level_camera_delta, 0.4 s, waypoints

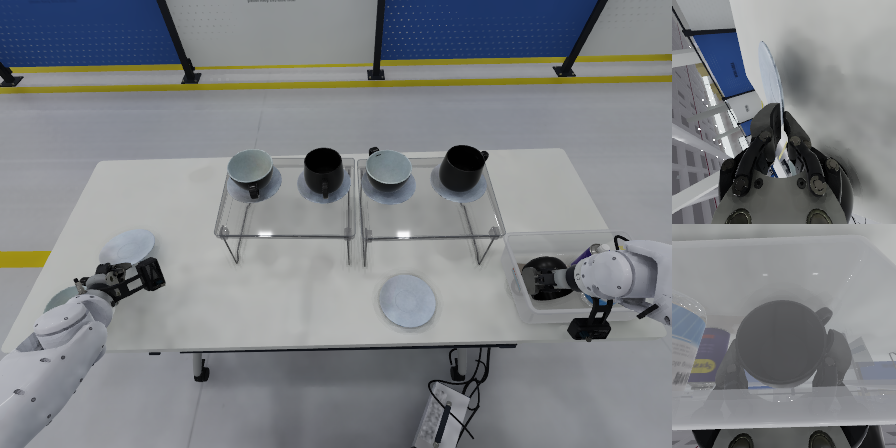R 467 736 345, 0 93 37, -100 0 -1, 99. L -520 717 378, -22 54 82, 13 84 -52, 3. Camera 780, -2 82 57, 100 2 0

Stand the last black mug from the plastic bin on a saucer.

R500480500500500500459 L499498501501500500497
